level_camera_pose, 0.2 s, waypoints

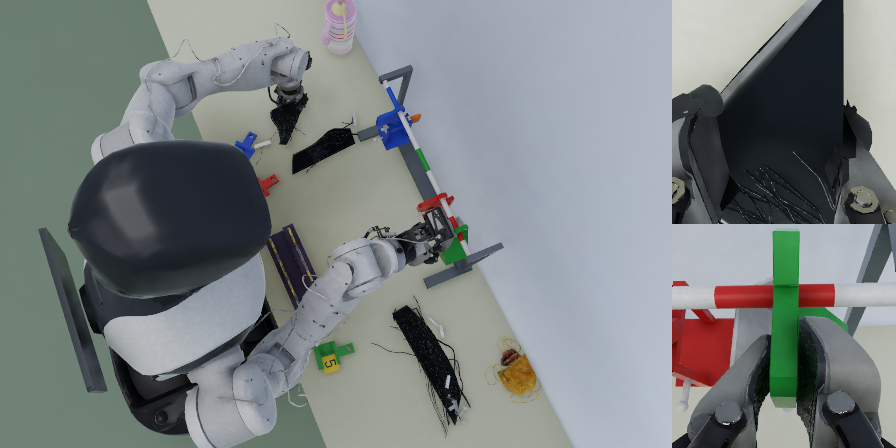R 250 1022 239, 83 42 36, 38 4 -92, 11. L -126 1318 725, 0 100 1, 93 0 -37, 43. Camera 1330, 1 97 25, 100 -1 0
R563756310583542536538504408011 L469829431500600501593500463043

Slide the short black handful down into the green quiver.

R560755309583542536538504408000 L469827429505599513593500463038
